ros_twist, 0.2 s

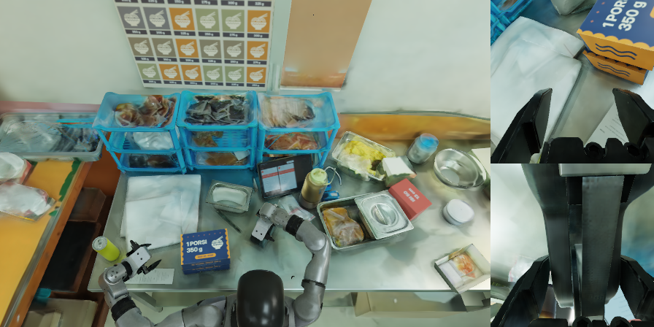R 350 -39 63, 26 -9 -96, 47 88 5, 59. L 175 363 125, 64 -47 -61, -73 -63 -28, 59. Camera -124 37 1131, 57 3 -82, 5 -100 1

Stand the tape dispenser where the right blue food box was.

right_twist: {linear: {x: -0.142, y: -0.052, z: 0.009}, angular: {x: 0.02, y: -0.02, z: 0.01}}
right_gripper: {position: 0.042}
left_twist: {linear: {x: 0.000, y: 0.000, z: 0.000}, angular: {x: 0.00, y: 0.00, z: 0.00}}
left_gripper: {position: 0.060}
